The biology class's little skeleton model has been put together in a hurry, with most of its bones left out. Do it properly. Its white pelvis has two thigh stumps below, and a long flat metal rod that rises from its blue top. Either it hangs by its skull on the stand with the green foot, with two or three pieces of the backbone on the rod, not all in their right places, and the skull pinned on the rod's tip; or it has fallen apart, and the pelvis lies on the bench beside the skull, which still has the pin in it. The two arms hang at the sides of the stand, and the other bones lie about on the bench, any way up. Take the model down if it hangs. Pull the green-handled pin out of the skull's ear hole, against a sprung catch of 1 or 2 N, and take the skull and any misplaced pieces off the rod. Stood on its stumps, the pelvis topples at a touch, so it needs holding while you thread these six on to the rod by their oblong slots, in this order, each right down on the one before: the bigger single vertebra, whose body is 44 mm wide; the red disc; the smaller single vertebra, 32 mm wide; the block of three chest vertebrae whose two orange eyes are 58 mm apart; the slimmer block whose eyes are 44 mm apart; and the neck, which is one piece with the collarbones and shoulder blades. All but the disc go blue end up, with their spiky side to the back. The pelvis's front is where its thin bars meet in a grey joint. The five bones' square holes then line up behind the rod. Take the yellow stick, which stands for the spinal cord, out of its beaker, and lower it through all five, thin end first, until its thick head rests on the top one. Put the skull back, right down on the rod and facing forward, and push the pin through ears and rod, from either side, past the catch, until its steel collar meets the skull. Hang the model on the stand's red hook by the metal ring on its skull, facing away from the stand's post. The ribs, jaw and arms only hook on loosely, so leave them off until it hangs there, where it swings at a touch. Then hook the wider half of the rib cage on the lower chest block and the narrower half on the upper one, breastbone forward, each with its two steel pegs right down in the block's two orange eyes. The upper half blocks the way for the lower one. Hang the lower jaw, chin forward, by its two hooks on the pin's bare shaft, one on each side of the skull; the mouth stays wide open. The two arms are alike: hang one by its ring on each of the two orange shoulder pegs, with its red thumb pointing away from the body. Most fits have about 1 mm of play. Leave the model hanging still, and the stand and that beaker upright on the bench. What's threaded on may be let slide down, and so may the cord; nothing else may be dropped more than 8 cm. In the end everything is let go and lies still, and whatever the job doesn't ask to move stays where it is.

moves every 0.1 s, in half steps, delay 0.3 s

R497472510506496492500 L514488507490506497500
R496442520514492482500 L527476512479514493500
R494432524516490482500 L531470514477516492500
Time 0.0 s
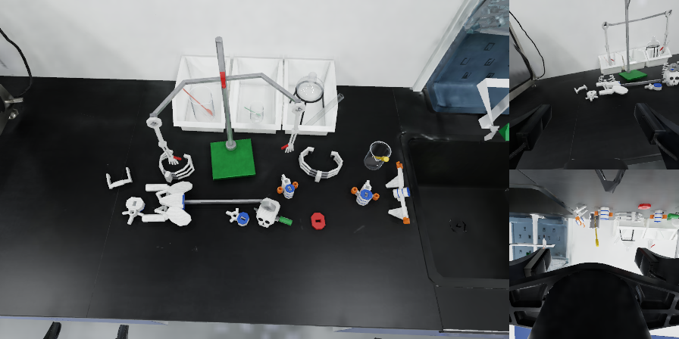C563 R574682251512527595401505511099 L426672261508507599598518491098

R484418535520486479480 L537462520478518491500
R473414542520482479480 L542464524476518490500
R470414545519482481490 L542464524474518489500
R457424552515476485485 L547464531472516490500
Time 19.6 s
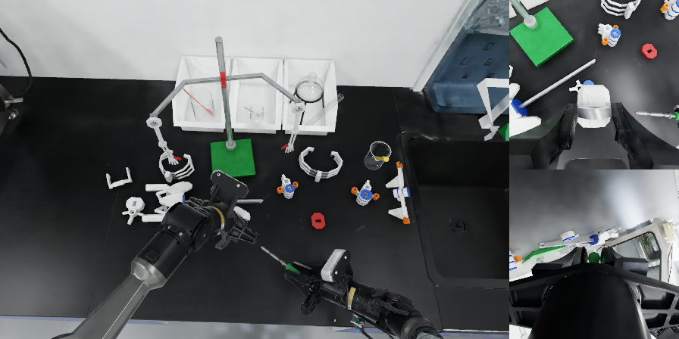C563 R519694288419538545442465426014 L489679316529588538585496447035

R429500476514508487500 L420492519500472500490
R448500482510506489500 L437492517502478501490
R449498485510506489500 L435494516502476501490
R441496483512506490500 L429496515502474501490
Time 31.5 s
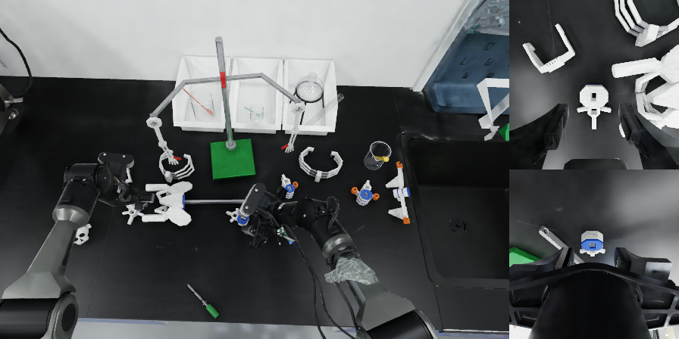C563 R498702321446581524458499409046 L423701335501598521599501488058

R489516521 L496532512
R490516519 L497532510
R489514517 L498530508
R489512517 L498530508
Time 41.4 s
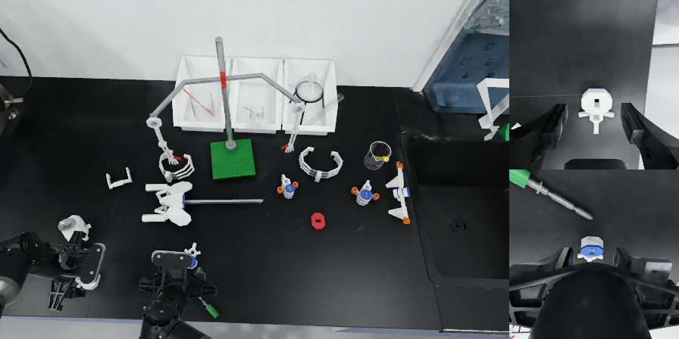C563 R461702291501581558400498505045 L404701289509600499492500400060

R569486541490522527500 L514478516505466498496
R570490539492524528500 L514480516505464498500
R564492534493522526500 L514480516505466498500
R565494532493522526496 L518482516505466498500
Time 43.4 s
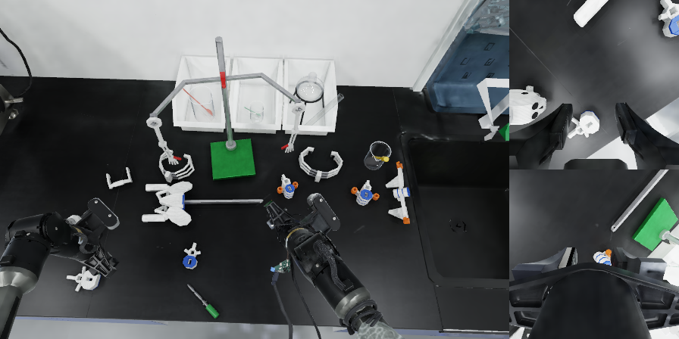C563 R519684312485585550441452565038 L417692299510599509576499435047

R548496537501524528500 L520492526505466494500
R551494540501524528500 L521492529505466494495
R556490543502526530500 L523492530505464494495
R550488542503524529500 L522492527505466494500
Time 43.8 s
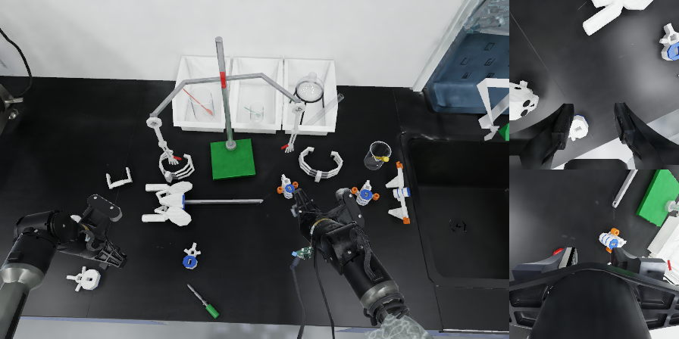C563 R530682316483585550456448573038 L420692301511599509586495450045

R554484547505526530500 L524492528505466494500
R558482549504528531500 L526490532506464492500
R553486546503526529500 L523490533506466492500
R555490545502526530500 L523490533506466492495
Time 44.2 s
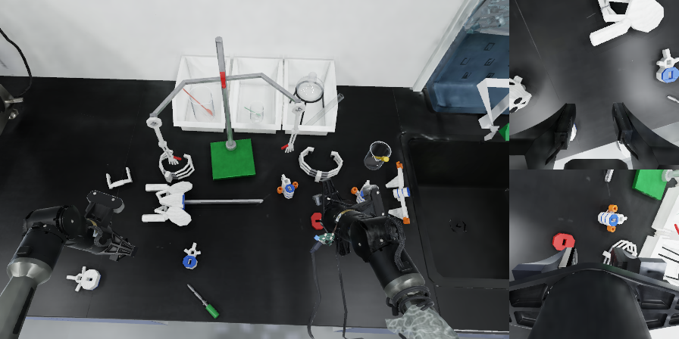C563 R540680320480583552472444578038 L424692303512599510594492467040

R561492548501526532500 L525490534506464492495
R557494546502524530500 L523490533508468493500
R561490548502526530500 L525488534508466493500
R563490547504526531500 L528486537508464493500
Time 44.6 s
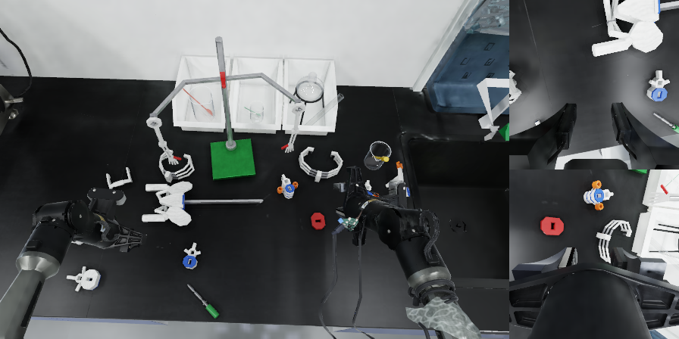C563 R551676325478580556489441580038 L428692306513599511598489485037

R560490545504526531500 L528486537508466493500
R564488545503526533500 L527486539509466491494
R568488547505526534500 L527486539507466490494
R566488546505526534500 L527484539509468491500
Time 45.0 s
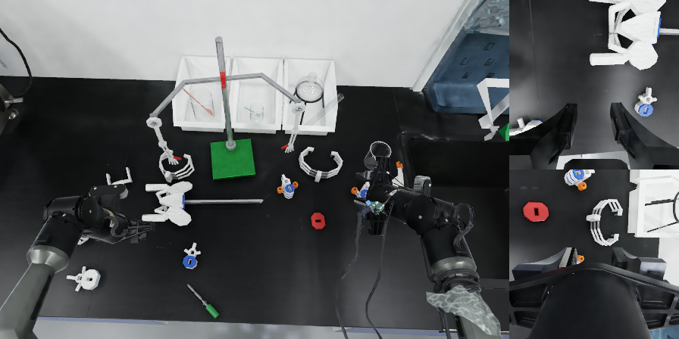C563 R561674330476578558504441581038 L431692309513598512599486501036

R567490549506526535500 L532484542507464490500
R568492552507526538500 L538484545508460489500
R550494542507520533500 L531484536507468490500
R532502542507516529500 L534482538508464489500
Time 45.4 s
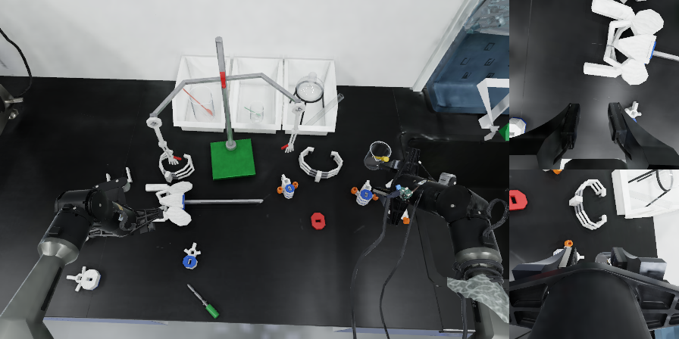C563 R573671335474575561521443579038 L435693313515598513597483519031

R517508545508514524500 L539480546508460489500
R506506539507510522500 L546478549507454486500
R500500530507510517500 L552478552507452483500
R498494521508508515500 L553478550505450482500
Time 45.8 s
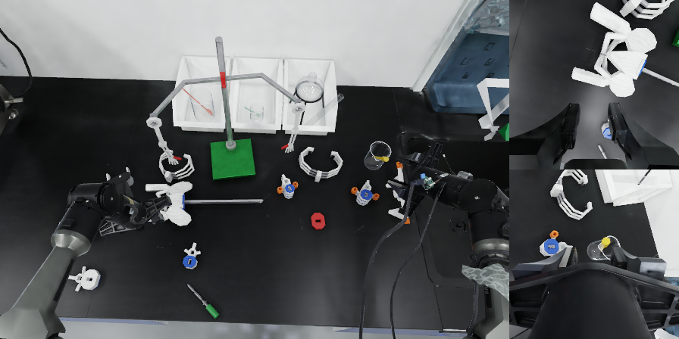C563 R583672340472571564535445576038 L441693318516598515589479540031

R497490519508508515500 L554478549505450482500
R497490519508508515500 L555476545505452482500
R498490517508508515500 L556476543506452480500
R499490515507506513500 L556474543504452480500
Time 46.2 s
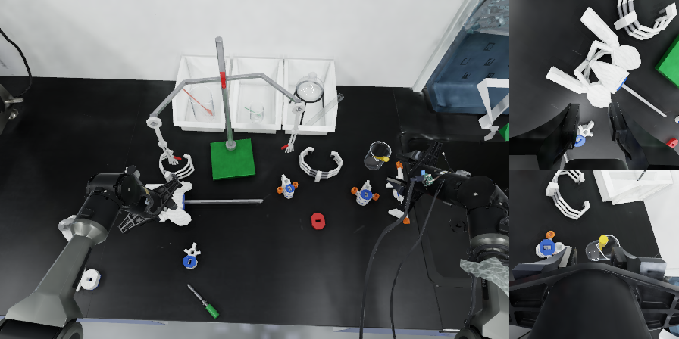C563 R584673342472571564537446576038 L448693324518597518576475560031

R501492512504506509500 L557474541504452480500
R501494507504504505500 L560474541502452479500
R500496504 L559476538502452479500
L559478533500452478500
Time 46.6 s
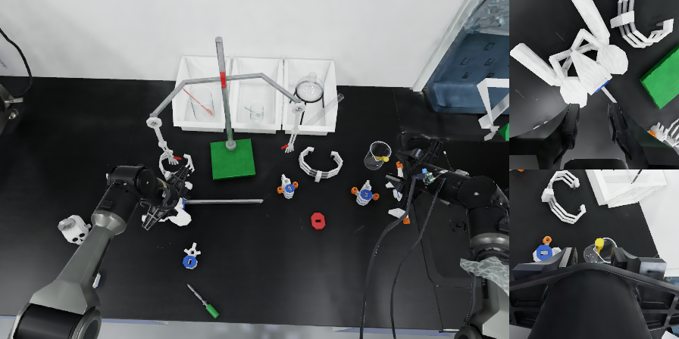C563 R584673344470568567542446574038 L458695330520596520552472581031

L556478532500456479500
R497502496 L542472524504468484500
R499502497 L534474520505472487500
R499504497 L531476519504474488500
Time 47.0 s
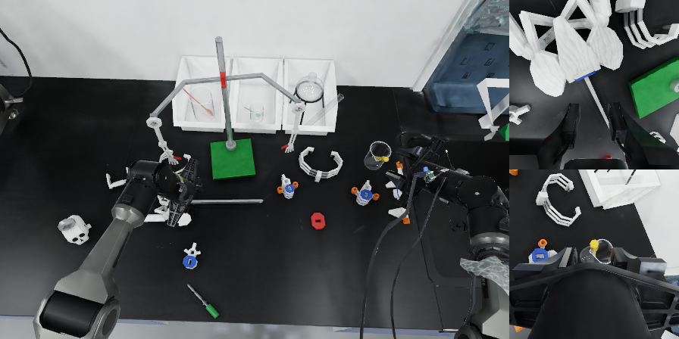C563 R584672345470566568544446572038 L467698335522595520527474593031

L530476520504474488500
L526472516504480488500
L516470513505486491500
L509470509505490494500
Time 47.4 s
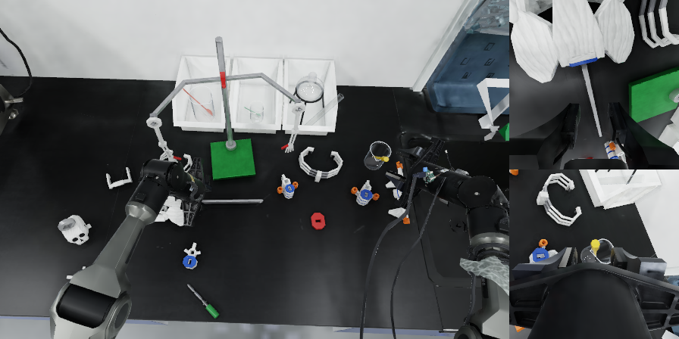C563 R584672345470567568544446572038 L472701336523595519511478597031

L504472509507492495500
L503474508507492495500
L503474508507492495500
L503472508507494495500
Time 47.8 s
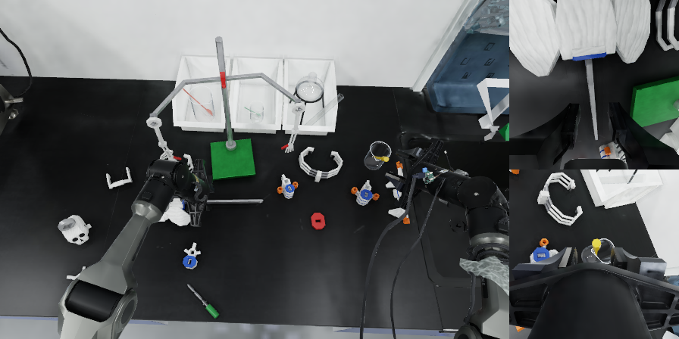C563 R584673344470567568543446572038 L473703336523596517503482598031

L503468511509494496500
L503466511509496496500
L502464513511496497500
L502462513512496495500
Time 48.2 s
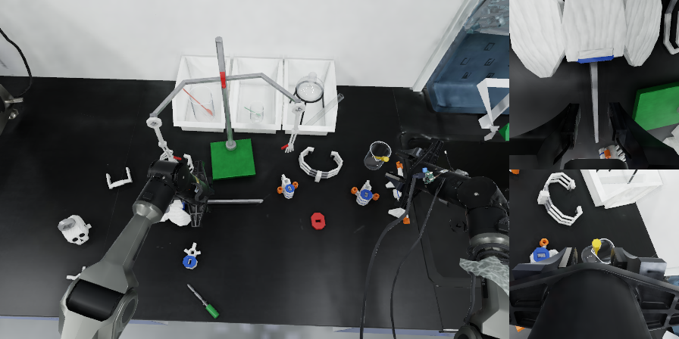C563 R584673344470567568543446572038 L473705336523596516501483599031

L502460513512496495500
L503462511511498497500
L502468510509498496500
L501480507506498497500
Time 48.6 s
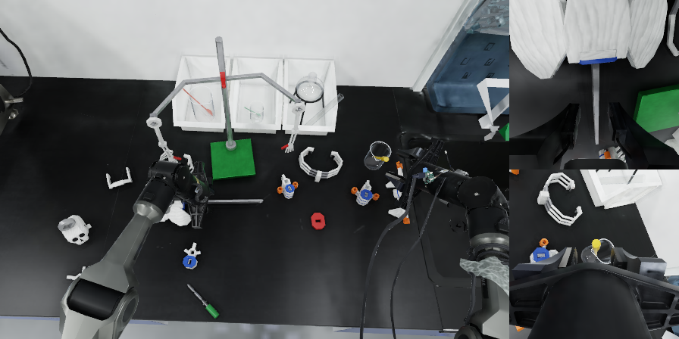C563 R584672344470567568543446572038 L473705336523596516500484599031

L502490505
hold
hold
hold
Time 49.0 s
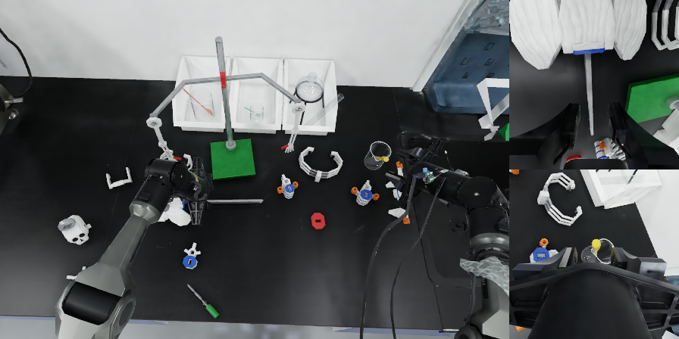C563 R584672344470567568543446572038 L474701337525595520499480598031

R493512514 L493516501
R485520524 L488526501
R481526531499498502500 L486530501
R483526527 L486524504
R487522525 L488518505
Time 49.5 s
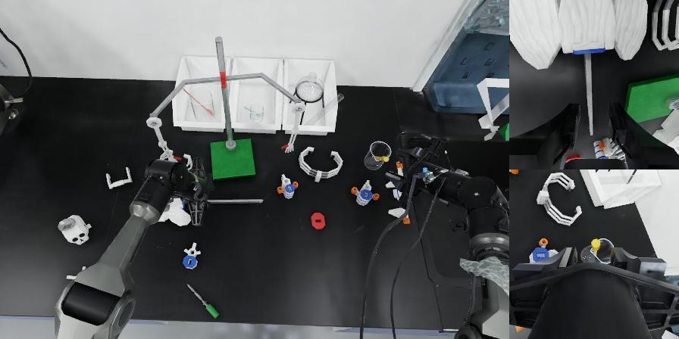C563 R584673345470567568544446572038 L474702337525595520498480598031

R488516523 L490516502
R489512521 L491516500
R490512519 L491514500
R491510518 L492510503
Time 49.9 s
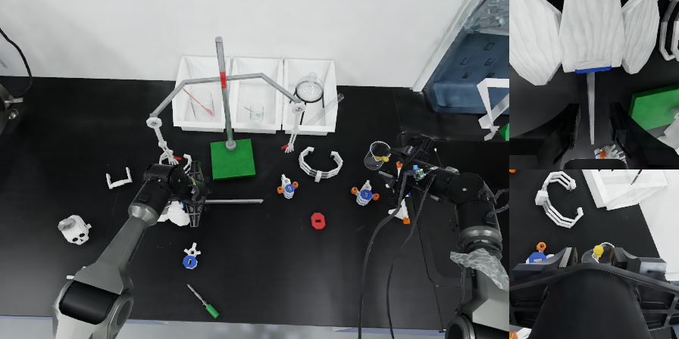C563 R582677348469567567542446573038 L472706337525595520498480598031

R492510519 L492510503
R492510519 L492510503
R493506514 L493508501
R495502509 L496506500
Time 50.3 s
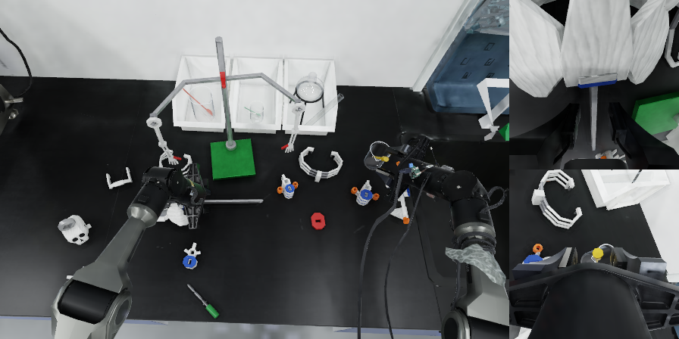C563 R581679351469567568543446573038 L471708337525595520498480598031

R495500506500500500462 L498504499499502502470
R495498506501500498462 L500502500499502502470
R498500504500500500477 L500500500499502502485
R497502501500500500488
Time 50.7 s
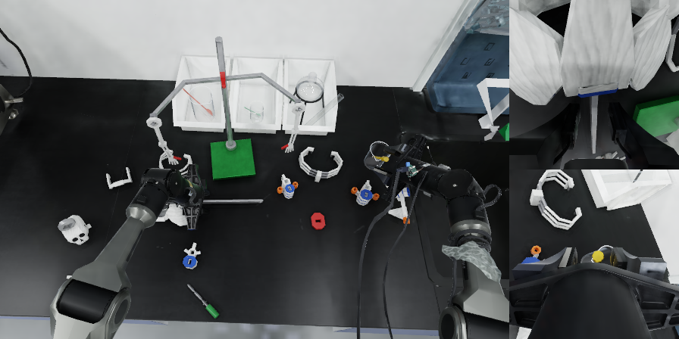C563 R581680352469567567543447573031 L470709337525595520498480598023

R500502500498500499488
R500502500498500499489
hold
hold
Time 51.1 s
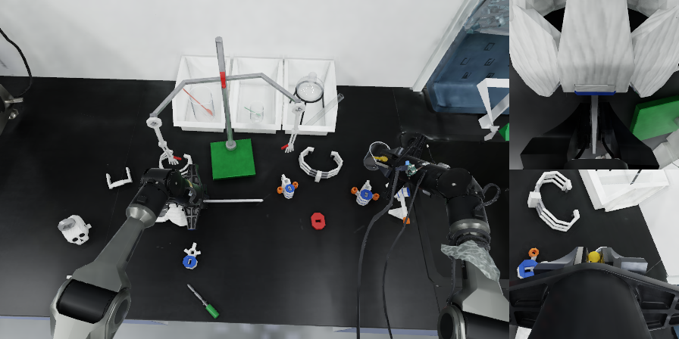C563 R580680353469566568544446572012 L470709337525595520498480598005

hold
hold
hold
hold
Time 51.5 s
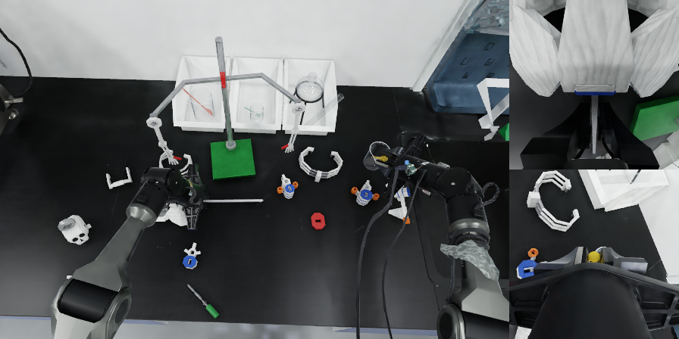C563 R580680353469567568543446572012 L470709337525595520498480598005

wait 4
R497494496 L502494496
R497486492 L505488494
R497478489 L506480489
R496470486 L506474485
R495444488 L509464471
R496420491 L513458457
R497404492505500498490 L515458449
R497406492507500499490 L517462455
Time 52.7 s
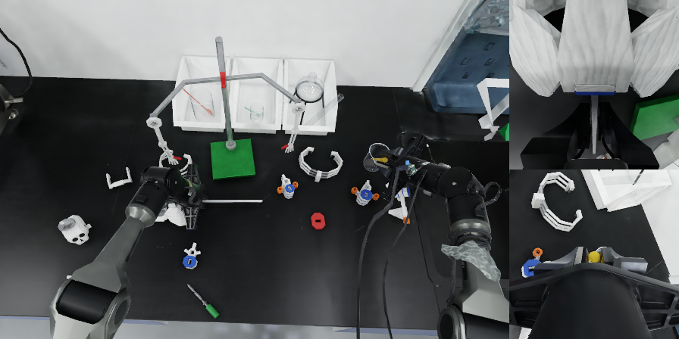C563 R580679351469568566543448574012 L469708336524595519499480598005

R499418493507502499490 L514470465
R500442496 L511480479
R480442492504498493490 L506472471504504500496
R457434487504492488490 L501460460504506500496
